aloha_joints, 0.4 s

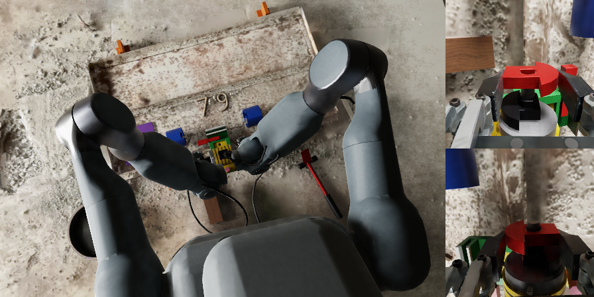R joints 24 82 -118 106 -94 34 -28, 315 -70 125, 21 1 -98, -98 -7 -21, 49. L joints -21 -81 120 -109 83 -31 45, 304 93 123, 30 6 -95, 95 7 30, 50. Camera 140 43 1331, 16 -3 -99, -21 -98 0
[-0.371, -1.409, 2.099, -1.907, 1.442, -0.535, 0.789, 0.49, 0.416, 1.428, -2.067, 1.851, -1.641, 0.597, -0.497, 0.49]

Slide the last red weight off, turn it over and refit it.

[-0.342, -1.390, 2.052, -1.896, 1.468, -0.557, 0.796, 0.07, 0.416, 1.428, -2.068, 1.851, -1.641, 0.597, -0.497, 0.06]
